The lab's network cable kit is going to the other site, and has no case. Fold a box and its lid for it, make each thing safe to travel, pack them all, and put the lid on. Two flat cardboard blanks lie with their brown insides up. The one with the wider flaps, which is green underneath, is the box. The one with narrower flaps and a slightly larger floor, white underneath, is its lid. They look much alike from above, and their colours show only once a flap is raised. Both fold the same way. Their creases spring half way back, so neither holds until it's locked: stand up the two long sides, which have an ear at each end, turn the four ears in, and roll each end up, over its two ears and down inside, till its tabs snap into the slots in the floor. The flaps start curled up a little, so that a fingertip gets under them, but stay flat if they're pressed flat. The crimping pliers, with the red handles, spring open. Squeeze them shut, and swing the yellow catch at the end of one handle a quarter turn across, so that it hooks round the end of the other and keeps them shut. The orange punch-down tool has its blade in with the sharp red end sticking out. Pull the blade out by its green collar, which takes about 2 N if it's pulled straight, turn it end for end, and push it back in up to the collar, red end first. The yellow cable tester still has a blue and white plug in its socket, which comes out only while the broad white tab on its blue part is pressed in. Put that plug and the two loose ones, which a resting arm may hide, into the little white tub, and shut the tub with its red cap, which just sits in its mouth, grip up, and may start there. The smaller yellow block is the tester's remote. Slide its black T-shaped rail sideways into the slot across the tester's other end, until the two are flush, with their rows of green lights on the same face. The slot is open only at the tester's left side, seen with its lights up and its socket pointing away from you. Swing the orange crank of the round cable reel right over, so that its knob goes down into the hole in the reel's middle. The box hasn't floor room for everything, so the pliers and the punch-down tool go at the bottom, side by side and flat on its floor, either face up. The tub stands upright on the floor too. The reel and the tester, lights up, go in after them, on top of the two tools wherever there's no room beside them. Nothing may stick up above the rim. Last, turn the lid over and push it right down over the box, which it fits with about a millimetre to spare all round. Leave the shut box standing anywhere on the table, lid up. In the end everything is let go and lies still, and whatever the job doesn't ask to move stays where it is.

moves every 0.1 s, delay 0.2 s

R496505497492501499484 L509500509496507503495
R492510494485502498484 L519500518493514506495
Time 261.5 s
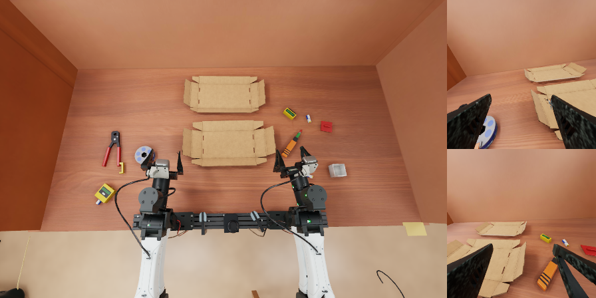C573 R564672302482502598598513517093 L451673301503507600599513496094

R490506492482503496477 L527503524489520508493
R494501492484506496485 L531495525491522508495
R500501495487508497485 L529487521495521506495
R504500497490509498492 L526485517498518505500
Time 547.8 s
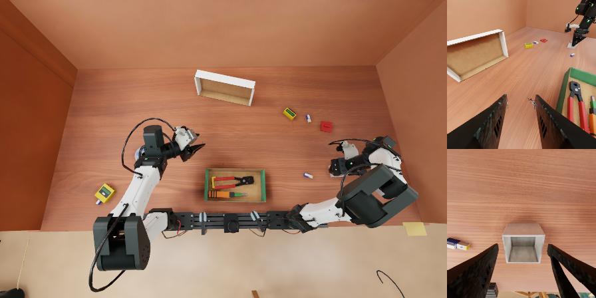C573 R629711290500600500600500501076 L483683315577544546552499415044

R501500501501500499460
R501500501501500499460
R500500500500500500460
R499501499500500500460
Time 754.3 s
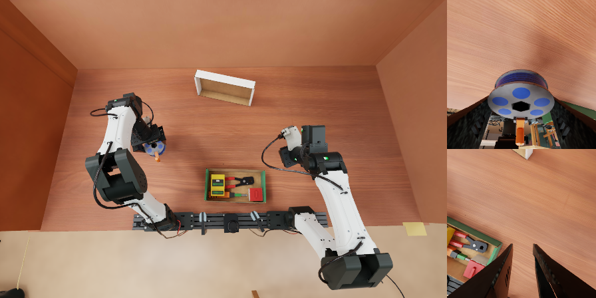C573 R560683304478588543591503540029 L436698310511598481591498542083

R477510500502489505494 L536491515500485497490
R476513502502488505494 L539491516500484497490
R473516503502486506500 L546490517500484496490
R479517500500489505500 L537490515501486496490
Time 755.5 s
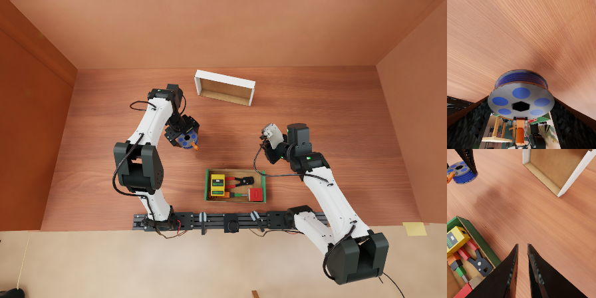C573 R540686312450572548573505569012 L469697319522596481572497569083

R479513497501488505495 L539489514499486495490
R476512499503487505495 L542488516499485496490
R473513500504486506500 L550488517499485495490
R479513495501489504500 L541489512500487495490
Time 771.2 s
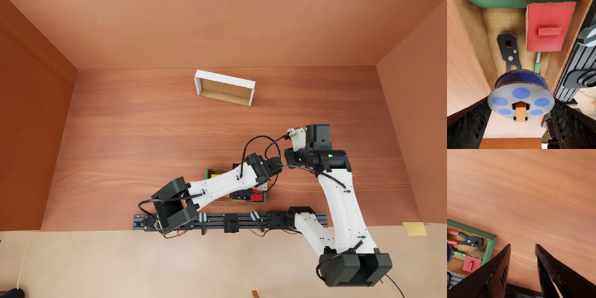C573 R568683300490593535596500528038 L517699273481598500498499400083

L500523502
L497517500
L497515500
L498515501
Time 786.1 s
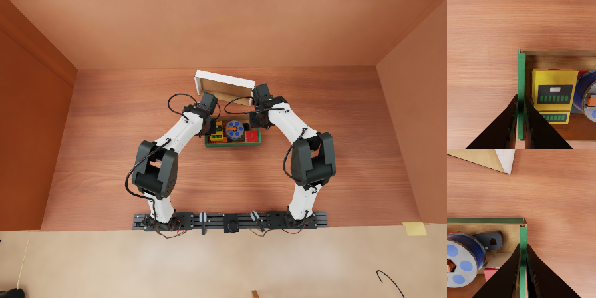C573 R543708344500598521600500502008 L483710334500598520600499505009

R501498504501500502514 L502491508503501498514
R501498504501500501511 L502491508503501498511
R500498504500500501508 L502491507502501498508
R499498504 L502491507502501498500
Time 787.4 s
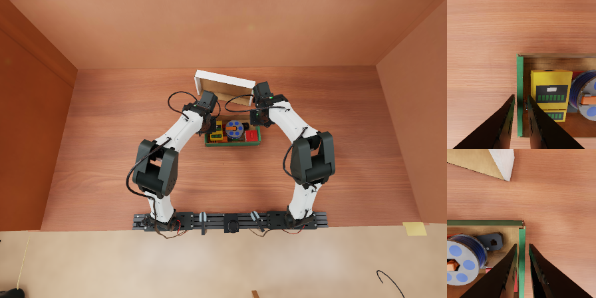C573 R544708345500597522600500501019 L483709336500598520600500504020

R499502496 L499501498
R499502496 L499501498
R499501496 L499501498
R499501496 L500501498
R499502496 L500501497
R498501496 L500500498
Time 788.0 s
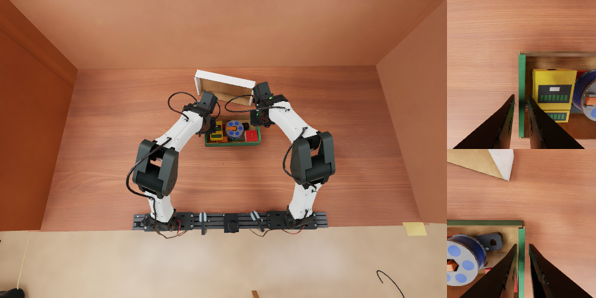C573 R544708345500597522600500501019 L482710335499598520600500504020

R498501496
R498501496
R499501496
R499501496
R499501496
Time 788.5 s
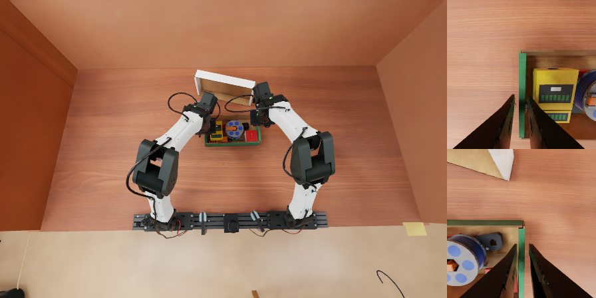C573 R544708345500597522600500501019 L482710335499598520600500504020

R498500497 L500498499
R499500497 L500497500
R499499498 L500497500
R499499497 L501496501
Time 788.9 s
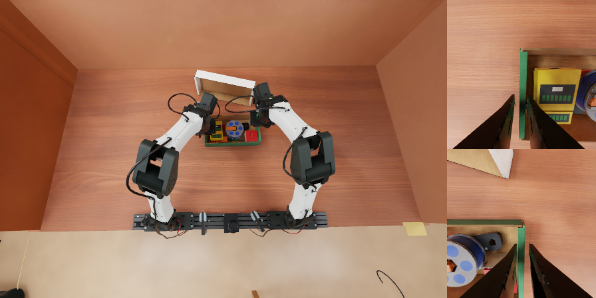C573 R544708345500598522600500501019 L482711335499598519600500505020

R499499497 L501496501
R499499497 L501496501
R499499498 L501496501
R499499498 L500496501
R499498498 L501496501
R499498498 L501496501
R499485498502500501500 L501482501502500498500
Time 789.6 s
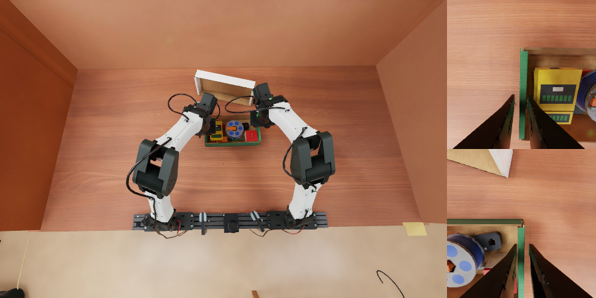C573 R544709344500598522600500501019 L482711335499598519600500505020

R500472498502500502500 L501467501503501497500
R501461497503500503500 L502453502505501496500
R499453502505499504500 L505444507507502495500
R511449507507497505500 L489443506507502495500
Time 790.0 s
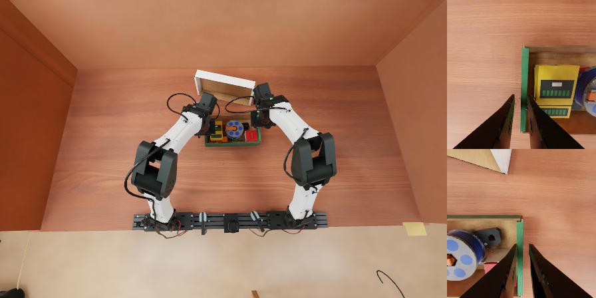C573 R545706342500598520600499501019 L482707333498598519600501505020

R526448509508495505500 L471446502505502497500
R525464509508491506505 L464463490504505498505
R514479509508486507505 L468477481505508499505
R501492506507483507500 L475490469502511499500
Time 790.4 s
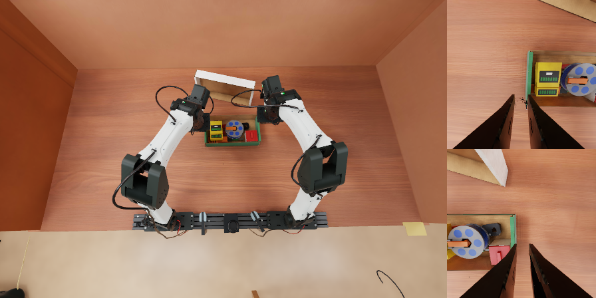C573 R551693343499597525600501500020 L476692332500597523600498507021

R497500500503485506500 L484498475500509500500
R497500500504485507506 L484498476501510499506
R496495504507484508506 L483497471503510499506
R496493506508483508500 L480494466504511499500
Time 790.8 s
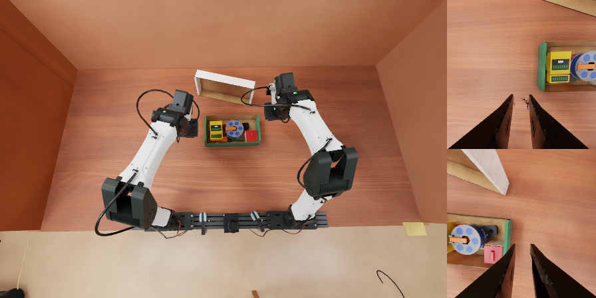C573 R554691346491594532599505513026 L467688323501596527600499500027

R495492506508483509505 L481491466504512499506
R494493505508482509505 L481493466503512499506
R493494505508482509500 L481496464502513499500
R493494502506485507500 L488499473501511499500
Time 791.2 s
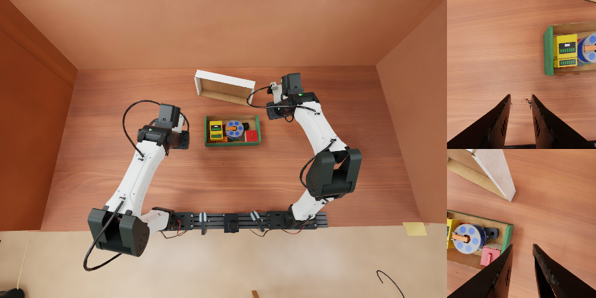C573 R555690350481591538596510526033 L459685312503595532600499493034

R492498502505485508505 L489498473501512500506
R492503504505484508505 L487499469501512500506
R493507505505484509500 L483497463501512499500
R493506505505484509500 L490499476501510499500
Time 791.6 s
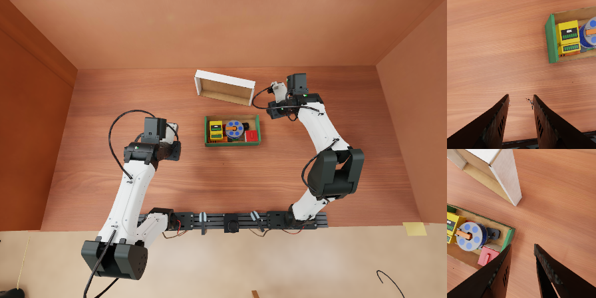C573 R554689352471587541592512538037 L453684302504594534599500486040

R493506505505484508500 L499503490499509499500
R492505506505484508505 L503509498496506499500
R492503508506485508505 L502511499495503499500
R492499512509482510507 L502510499495502499500
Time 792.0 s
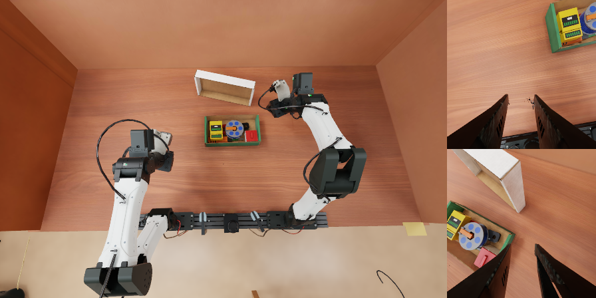C573 R554688355463582543587514548038 L450682297505593537598502481040

R493494517512479511505 L502508499496502499500
R493493519514476512507 L502506500497502499500
R491493518516475513505 L502506499497502499500
R490494515515474514507 L502506499497502499500
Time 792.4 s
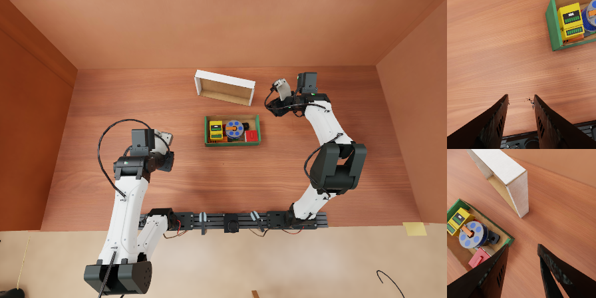C573 R554689358452576544578515560047 L450683297506593535598502480040

R489496513514474514505 L502506499497502499500
R490495513515474514507 L502506500497502499500
R490496513515474514505 L502506500497502499500
R491497514516474514506 L502504499498502499500
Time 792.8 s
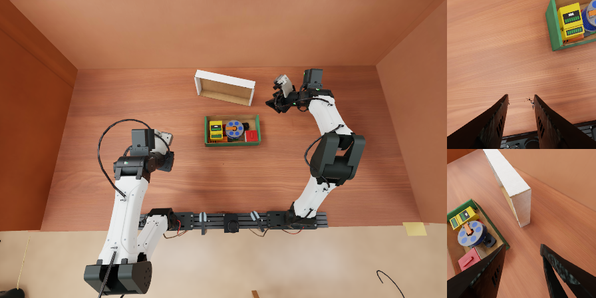C573 R554688364436565541562513577055 L450683297506594535598501480040

R491499515517475515500 L502503499
R491502513515479513500 L502503499
R492503510513483511500 L502503500
R493503508510487509500 L502503500
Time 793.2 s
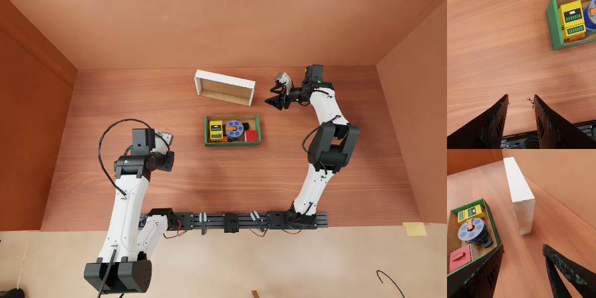C573 R552690369422554531543510590061 L450684297506594534598501480040

R495502507509490508500 L502502500
R496503506507491508500 L502502500
R497505505505492508500 L502502500
R497506506505493507500 L502502500
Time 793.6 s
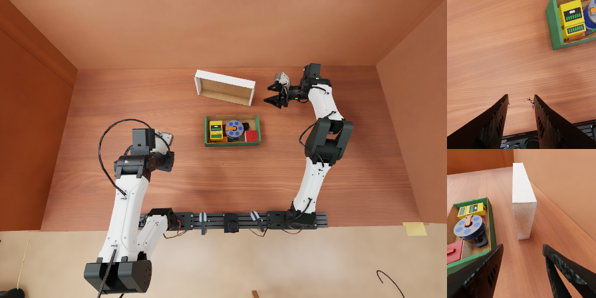C573 R551692372416548526532505595061 L450684296506594534598501480040

R498506506505494507500 L502502500
R498503504504495506500 L502502500
R498501502503497506500
R499500501502498506500
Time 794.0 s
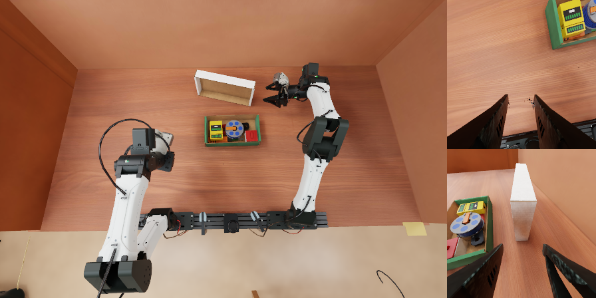C573 R550693374414546523526502596061 L450684296506594533598501479040

R499500500501498506500
R499501500501498506500
R499501500501498506500
R485506501499498507500
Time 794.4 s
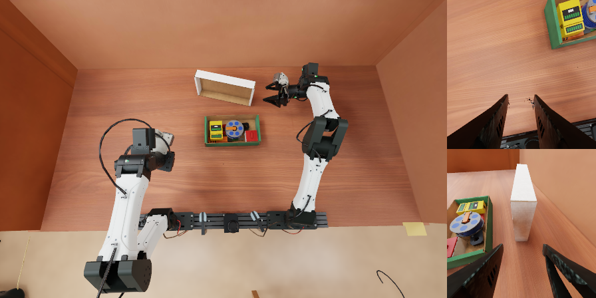C573 R550693374414545522525501597061 L450685296507594533598500479040

R473512502498498509500
R470515498495498510500
R466516493491498508500
R469513495492498506500
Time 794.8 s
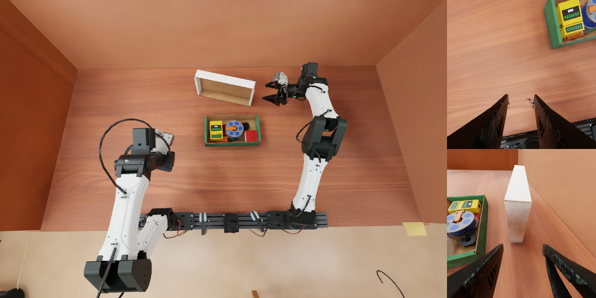C573 R547696376413543525526497596061 L450685296507594533598500479040

R474513497493499505500
R479514497494499505500
R482516495493499504500
R484516494493499504500
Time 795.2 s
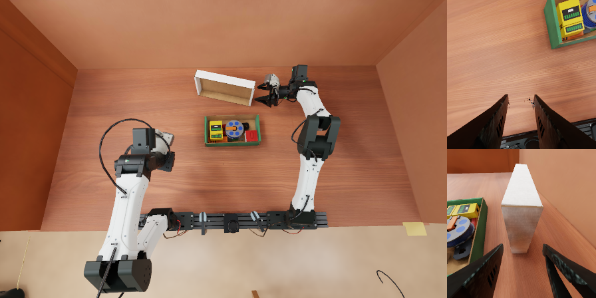C573 R541698377412541524526499597061 L450685296507594533598500479040

R490510498495499503500
R496504500496500502500
R497503500497499502500
R497503500498499502500
